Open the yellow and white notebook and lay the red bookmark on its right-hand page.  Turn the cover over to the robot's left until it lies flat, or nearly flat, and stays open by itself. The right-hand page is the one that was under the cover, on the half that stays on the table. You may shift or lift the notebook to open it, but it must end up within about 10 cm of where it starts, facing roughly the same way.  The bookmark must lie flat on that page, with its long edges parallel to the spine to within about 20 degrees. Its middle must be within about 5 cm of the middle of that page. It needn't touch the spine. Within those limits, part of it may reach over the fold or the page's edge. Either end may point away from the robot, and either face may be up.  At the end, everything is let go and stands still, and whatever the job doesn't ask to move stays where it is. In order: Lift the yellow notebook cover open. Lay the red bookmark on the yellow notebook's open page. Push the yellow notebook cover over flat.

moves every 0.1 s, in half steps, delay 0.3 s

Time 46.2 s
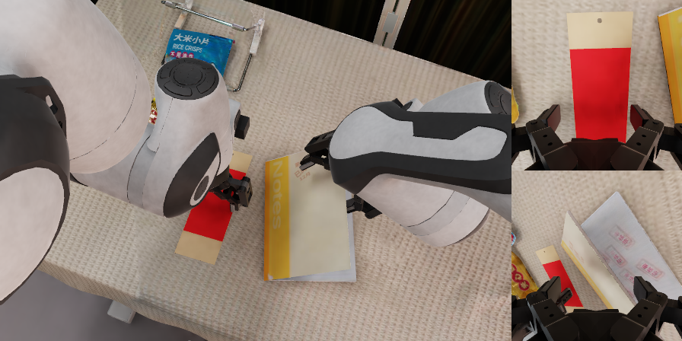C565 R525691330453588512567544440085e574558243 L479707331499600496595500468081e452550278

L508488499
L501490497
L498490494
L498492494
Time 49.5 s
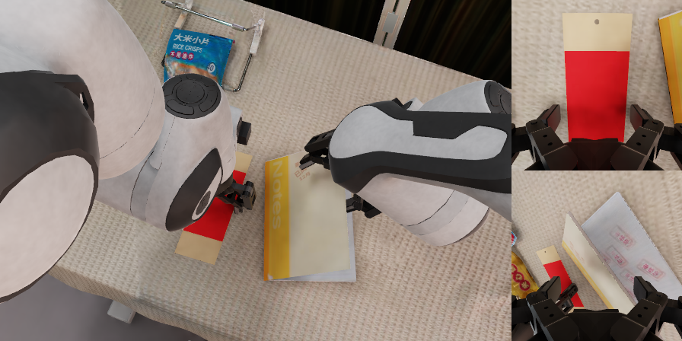C565 R525691331453588512567544440085e574558243 L481710331500600500596500471081e455552281

hold
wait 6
L499496498500500500470
L499496498500500500470
L501498497500500500474
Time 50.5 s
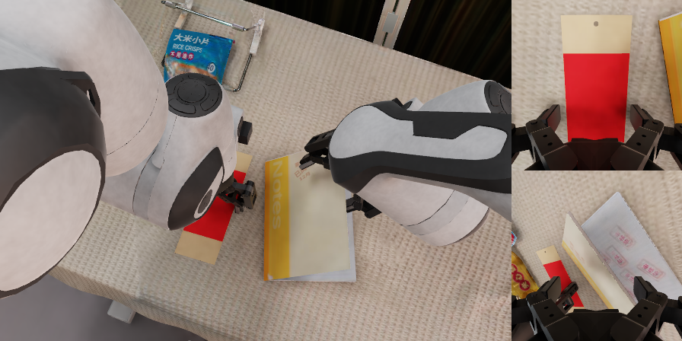C565 R525691331453588512567544440085e574558243 L481711332500600500595500470081e455552281

L499504496498500501484
L497508493496500501486
L497508493496500501485
L497508493496498501485
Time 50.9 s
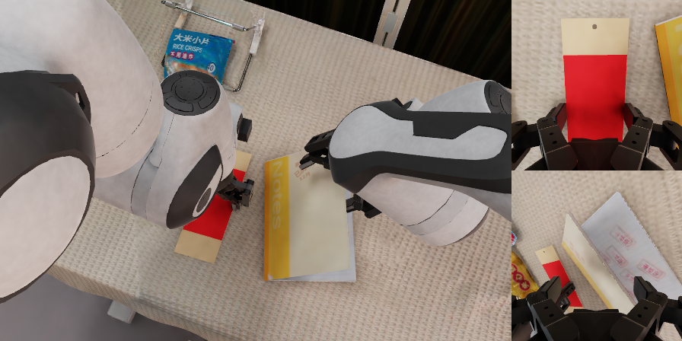C565 R525691331453588512567544440085e574558243 L481709332501600501595500470066e455552280

L497506493
L498506494
L498504494
L498504494
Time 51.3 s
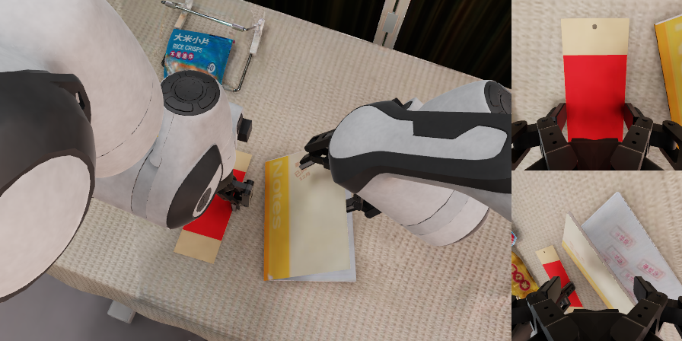C565 R525691331453588512567544440085e574558243 L481709332501600501595499470066e455552280

L499504496
L499504496
L499504496
L498504494
L498504494
L498504494
L498504494
L498504494
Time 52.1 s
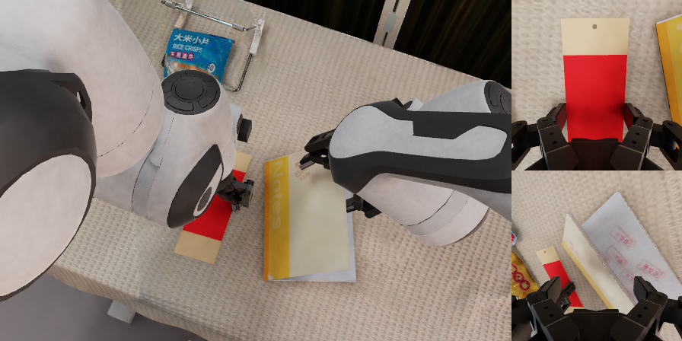C565 R525691331453588512567544440085e574558243 L481709332501600500595499470066e455552280

L498504494
L498504494
L499504496
L499504496
L499504496
R498496505 L499498496
R495490510503496501500 L499492496
R492484514505494502500 L498478494
R489478517505490502500 L498462494
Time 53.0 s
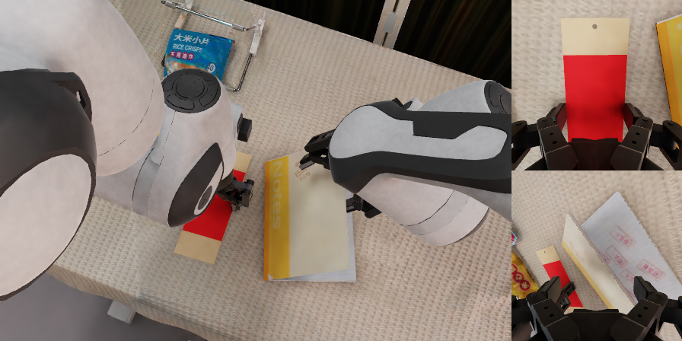C565 R525691331453588512567544440085e574558243 L481709332501600500595499470066e455552280

R486470508508484504485 L492432495
R486466497508478504485 L489404500
R488464490508476504488 L488384507508502499490
R487462483506474500477 L478374510511500496490
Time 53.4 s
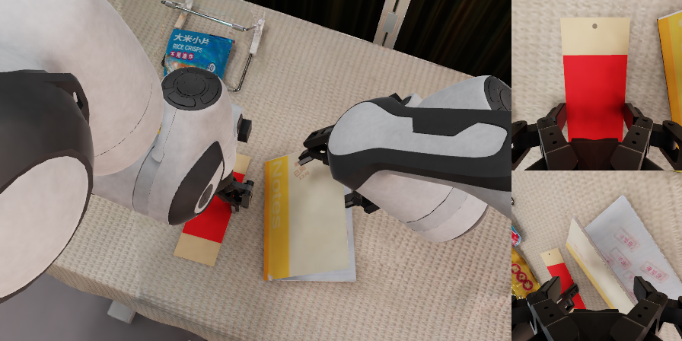C565 R524689333453587513568545442084e574558243 L481709331500600497596500471066e454551279

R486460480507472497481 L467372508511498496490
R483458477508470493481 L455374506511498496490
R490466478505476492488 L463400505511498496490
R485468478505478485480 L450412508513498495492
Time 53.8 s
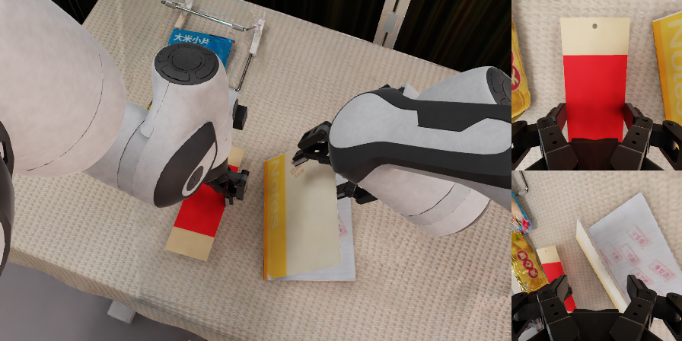C565 R521685332450586512573549451066e575557241 L478699331498600495596501472066e447547270

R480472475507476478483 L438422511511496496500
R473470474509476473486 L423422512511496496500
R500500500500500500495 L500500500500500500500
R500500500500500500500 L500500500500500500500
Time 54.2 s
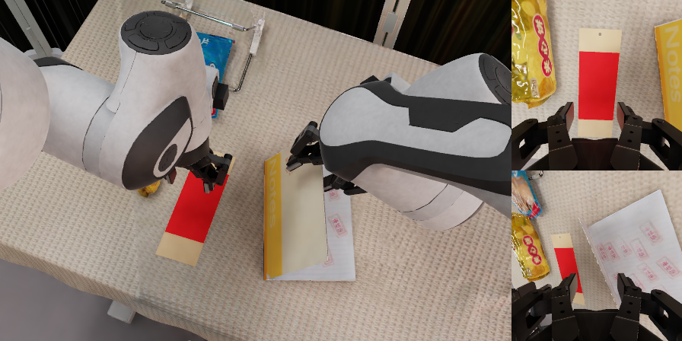C565 R518681331451587510578549461044e572555239 L472687331498600495597501475051e437544259

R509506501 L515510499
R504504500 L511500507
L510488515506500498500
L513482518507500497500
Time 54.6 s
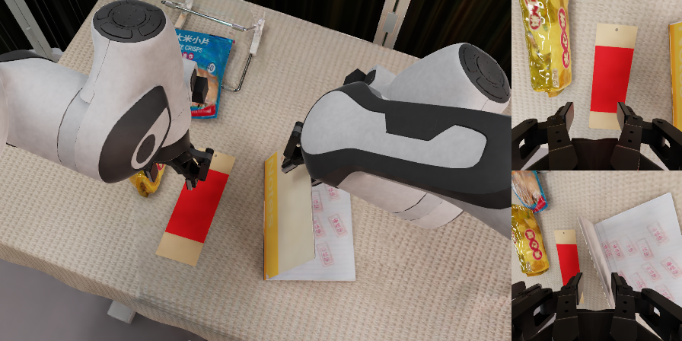C565 R516679331454588510582546466034e569553237 L467685331497600493597501477051e434544255

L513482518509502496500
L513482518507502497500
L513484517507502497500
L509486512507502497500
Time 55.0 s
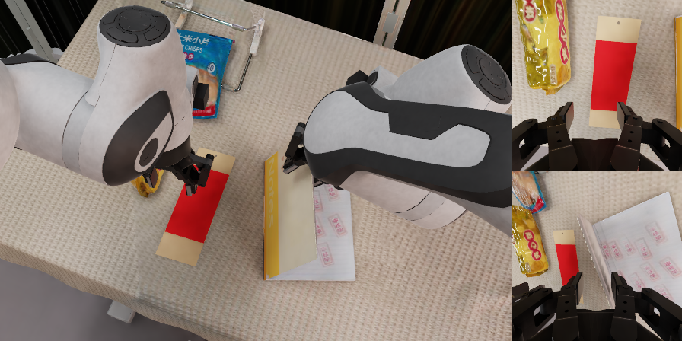C565 R516679331454588509581546465034e569553237 L466687330496600492597502478051e435544257

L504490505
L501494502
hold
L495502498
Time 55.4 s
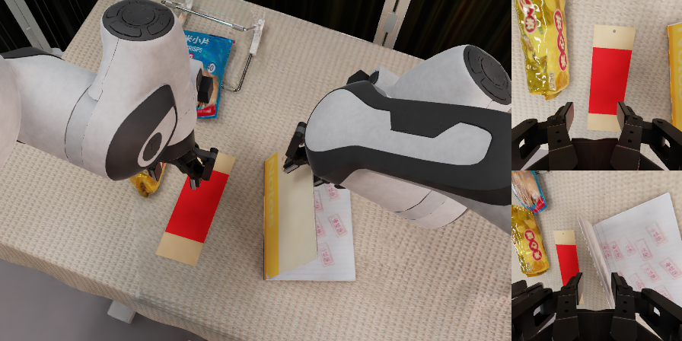C565 R516679331453588510581547466034e569553237 L468685332497600494597501477051e435544257

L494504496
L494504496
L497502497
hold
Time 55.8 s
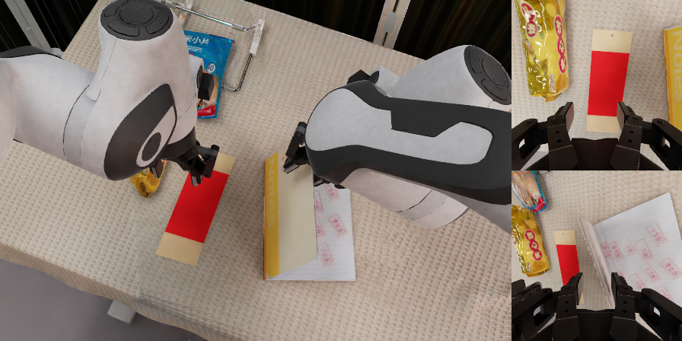C565 R516679331453588510581547466034e569553238 L468684332498600495597501477051e435544256

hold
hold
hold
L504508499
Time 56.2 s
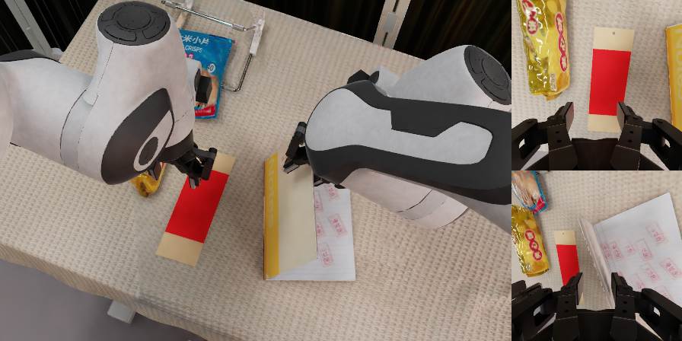C565 R516679331453588510581547466034e569553238 L468685332498600496597501477051e434544256

L508516499
L518540497501504497513
L525560497501506497513
L520558497499506498510
L518564497499506498500
L515564501499506498500
L513562501499506498500
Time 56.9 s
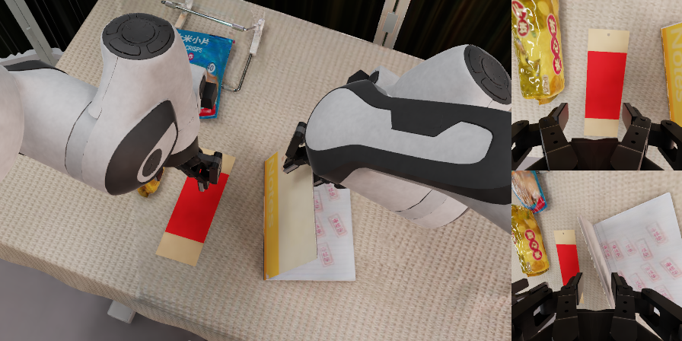C565 R516679331453588509581547466034e569553238 L470688331499600498597501475064e436544257

L511554502497506499500
L510548503497506499500
L508542504497506499500
L508538505497506499500
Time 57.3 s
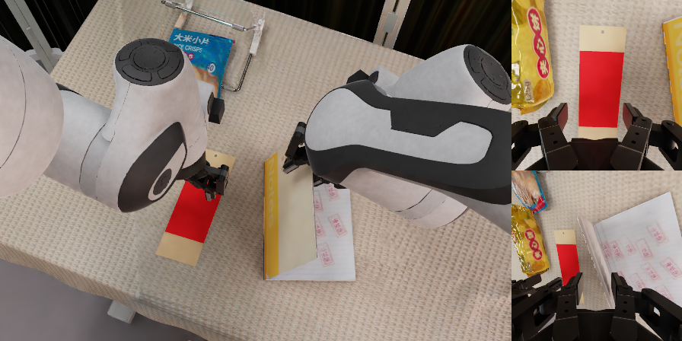C565 R516679331453588509581547466034e569553238 L472695331500600500596500473064e440545264

L508536505497506499500
L508534505
L508534505498504501516
L508532505498504501516
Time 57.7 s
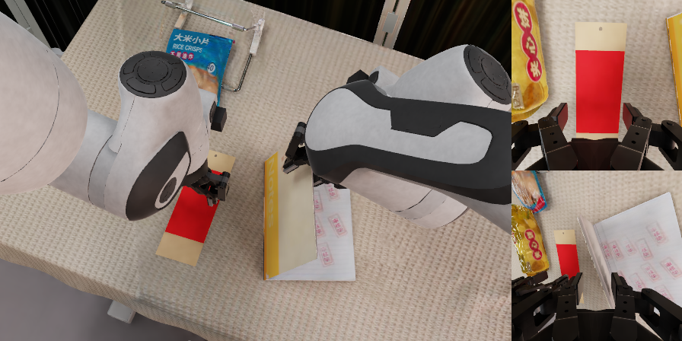C565 R516679331453588509581547466034e569553238 L472699330500600500596500472064e444546268

L508528505498504501512
L507522506
L507518506
L507516508
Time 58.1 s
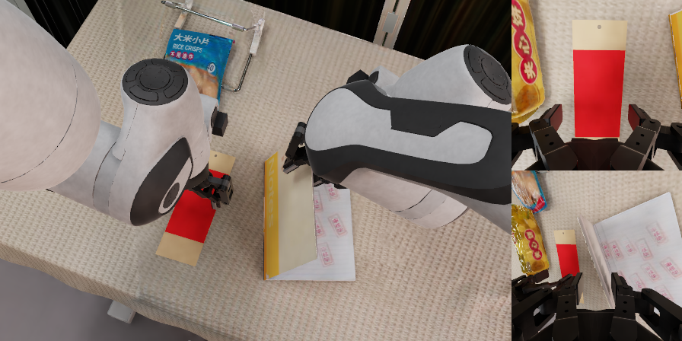C565 R516679331453588509581547466034e569553238 L472701330500600500596500471078e446547271

L507516508
L507516508
L505514507
L503510507
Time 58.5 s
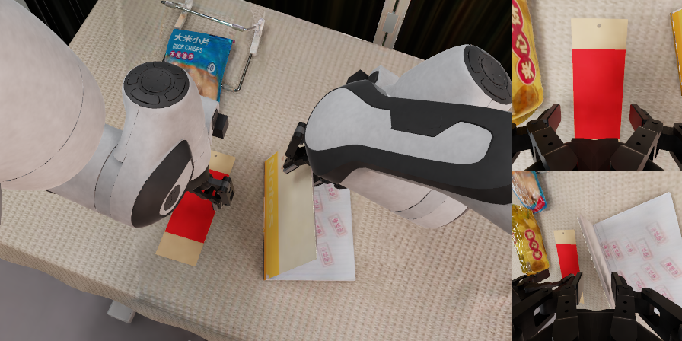C565 R516679331453588509581547466034e569553238 L473702330500600501596500471080e447547272

L500506506
L499502503
hold
L497496499
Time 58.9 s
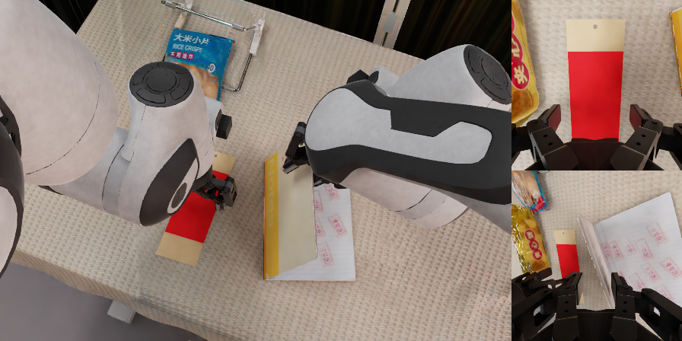C565 R516679331453588509581547466034e569553238 L474704331500600499595500469080e448548274

L497496499
L497496499
L499496498
L499496498
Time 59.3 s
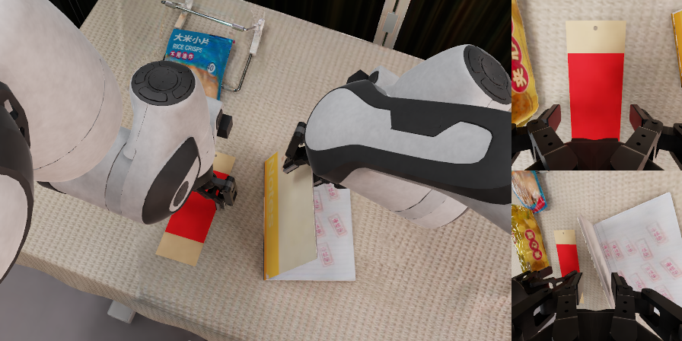C565 R516679331453588509581547466034e569553238 L473705331500600499595500469080e449548275

L501496497
L501496497
L499496498
L499502498
L499510498
L499516498
L499524496
L497524497
L497528497
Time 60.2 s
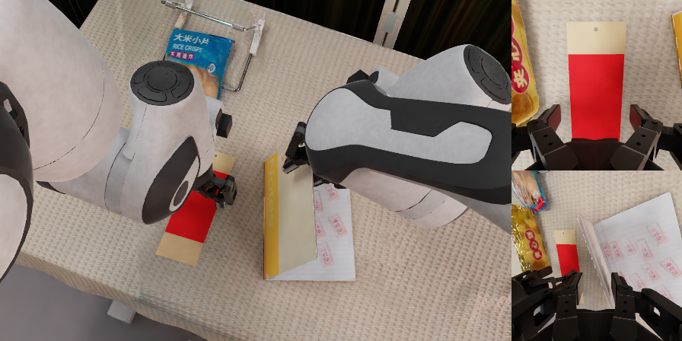C565 R516679331453588509581547466034e569553238 L474705331500600500595500470080e449548275

L497528497
L497526499
L498526501
L498522501
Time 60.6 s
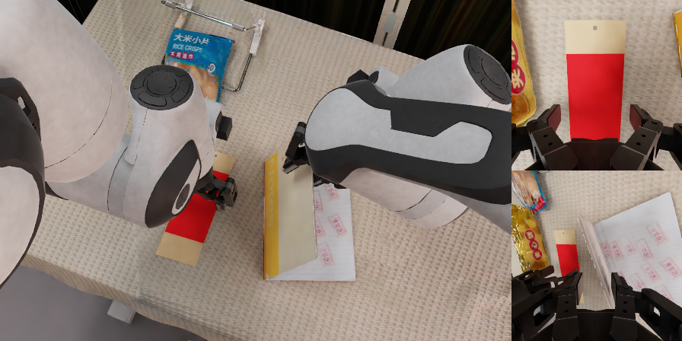C565 R516679331453588509581547466034e569553238 L474706331501600500595499470080e450549276

L499520503
L499516503
L500514504
L500512504
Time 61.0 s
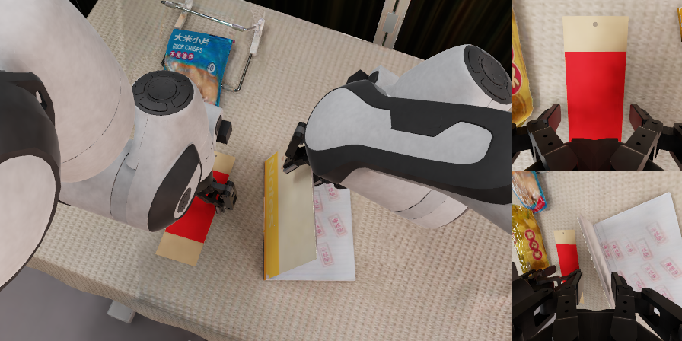C565 R516679331453588509581547466034e569553238 L473708331500600500595500470080e451550278

L500512504
L501512504
L501510504
L501506502
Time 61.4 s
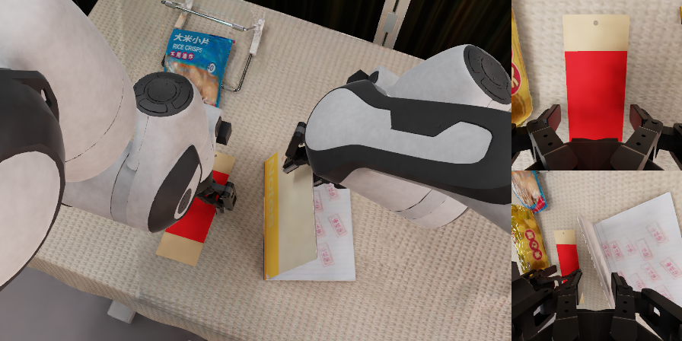C565 R516679331453588509581547466034e569553238 L473709330500600500595500470080e451550279

hold
hold
hold
hold
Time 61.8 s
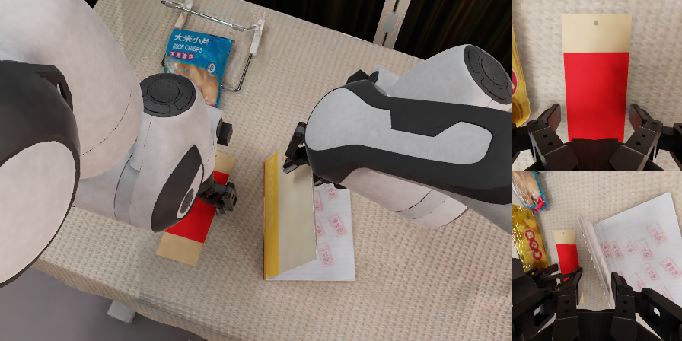C565 R516679331453588509581547466034e569553238 L473710331500600499595500470080e452551280

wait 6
L500496500502500499472
L500496500502500499472
L499498498502500499475
L500502496500500500484
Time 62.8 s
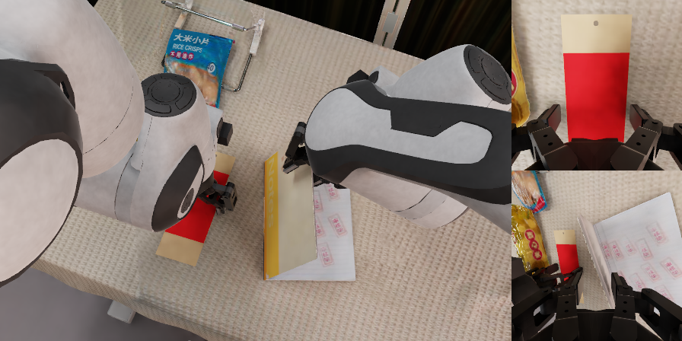C565 R516679331453588509581547466034e569553238 L473710331500600499595500470078e453551280

L500504494498500501485
L500504494498500501485
L500504494498500501485
L499504496
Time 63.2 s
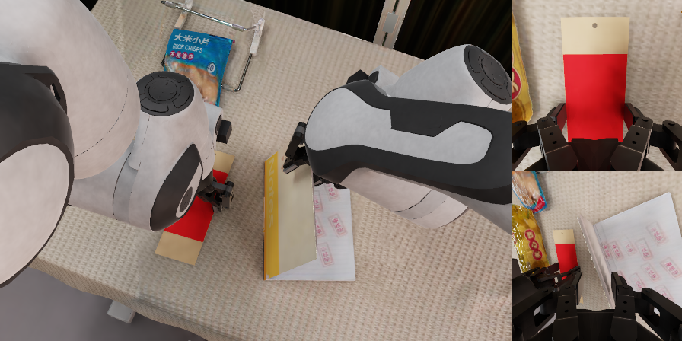C565 R516679331453588509581547466034e569553238 L473709331500600500595500470066e452551280

L499504496
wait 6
L500498500
L500494500
L499486498
L499478498
L500470496
L500462496
L500462496
L500466496
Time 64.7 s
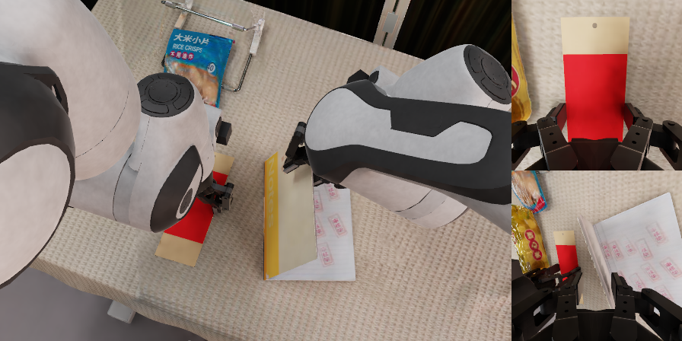C565 R516679331453588509581547466034e569553238 L473709331500600500595500470066e452551279

L500472494
L499478492
L499480492
L500482494
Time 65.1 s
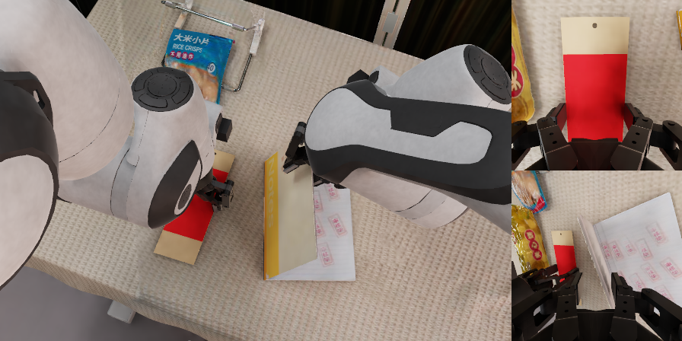C565 R516679331453588509581547466034e569553238 L474707331500600500595499469066e451550277

L500486496
L499492498
hold
hold
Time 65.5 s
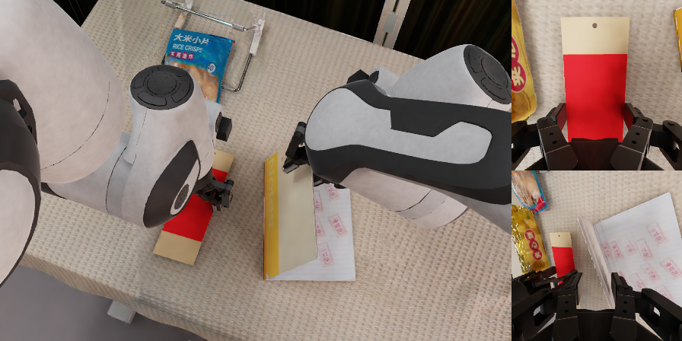C565 R516679331453588509581547466034e569553238 L473705330500600499595500469066e449549275

L501504502
L501504502
L501504502
L501504502
